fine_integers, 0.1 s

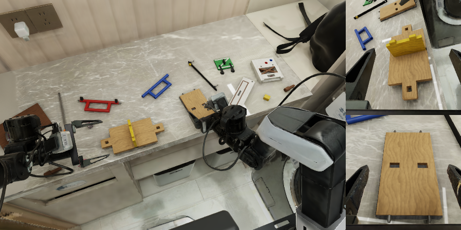R 435 -216 42, 91 13 -39, 15 -99 0, 95. L 394 114 114, 7 -97 -25, -94 2 -35, 92. Camera 81 10 675, 49 -16 -85, -31 -95 0
43527,-21574,4189,-25450,-1866,-16906,9531,39418,11396,11410,12365,-16562,13564,9158

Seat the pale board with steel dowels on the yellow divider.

44070,-21767,3934,-25416,-1771,-17050,9440,39434,11417,11413,12363,-16568,13581,9204
